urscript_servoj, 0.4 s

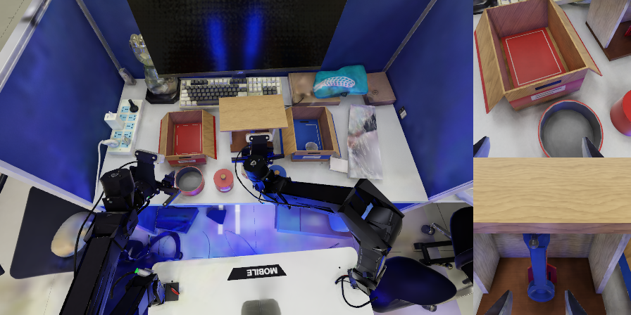R joints 46 112 60 28 42 17, 435 -34 117, 94 0 -33, 1 -100 1, 36. L joints 0 58 42 -20 15 12, 327 259 186, 76 -27 -59, -34 -94 0, 62. Camera 36 48 833, 44 -2 -90, -7 -100 -2
servoj([0.8034, 1.9518, 1.0494, 0.4959, 0.7397, 0.2917]) # right
rq_move(151) # right
servoj([-0.0056, 1.0158, 0.7355, -0.3411, 0.2586, 0.2135]) # left
rq_move(78) # left

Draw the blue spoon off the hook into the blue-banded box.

servoj([0.8145, 1.9747, 1.0530, 0.5830, 0.7761, 0.2550]) # right
rq_move(152) # right
